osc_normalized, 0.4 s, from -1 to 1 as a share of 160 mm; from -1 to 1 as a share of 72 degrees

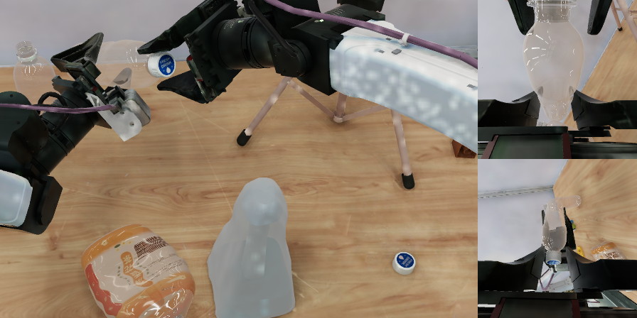R 420 61 269, 56 69 -46, -27 -37 -89, 46. L 492 135 223, 74 -63 23, -13 -47 -87, 58. Camera -121 1 707, 65 -5 -76, -7 -100 0

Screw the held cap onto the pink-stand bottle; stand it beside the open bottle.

[-0.206, -0.320, -0.024, -0.090, -0.004, 0.109, -0.06, -0.053, 0.065, -0.037, -0.044, 0.036, 0.011, 0.63]
